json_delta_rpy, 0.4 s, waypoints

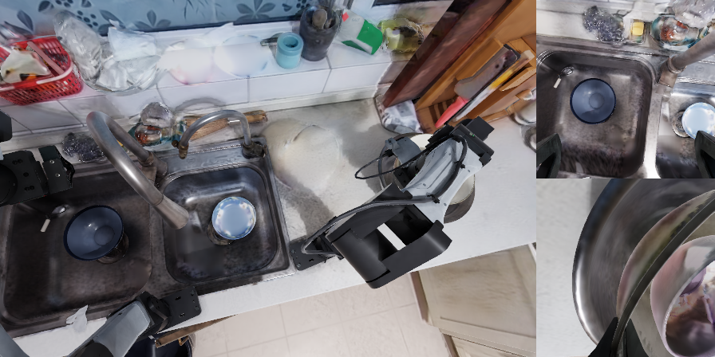R 65 -462 306, 1 -23 -97, 8 -97 23, 5. L 277 272 483, 47 -1 -88, -2 -100 0, 98. Camera -1 -2 907, 31 -20 -93, -37 -93 7

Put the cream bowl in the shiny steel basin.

{"right": {"position": {"x": 3.0, "y": -10.2, "z": -15.9}, "rotation": {"roll": -2.6, "pitch": -0.9, "yaw": 0.1}, "grip": 0.00}}
